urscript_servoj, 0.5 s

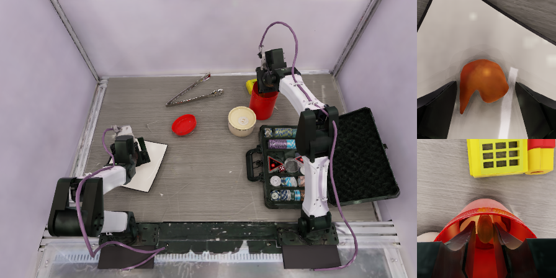R joints 10 129 113 -33 1 0, 564 -199 120, 65 12 -75, 18 -98 0, 19. L joints -1 78 21 13 -12 -12, 302 326 31, 71 19 -67, 27 -96 1, 69. Camera -167 5 971, 50 2 -87, 0 -100 -3
servoj([0.1824, 2.2532, 1.9763, -0.5723, 0.0132, -0.0015]) # right
rq_move(198) # right
servoj([-0.0218, 1.3589, 0.3708, 0.2290, -0.2063, -0.2070]) # left
rq_move(53) # left

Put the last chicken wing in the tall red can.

servoj([0.1774, 2.2587, 1.9721, -0.5676, 0.0023, -0.0010]) # right
rq_move(255) # right
servoj([-0.0206, 1.3658, 0.3699, 0.2124, -0.2031, -0.2030]) # left
rq_move(52) # left
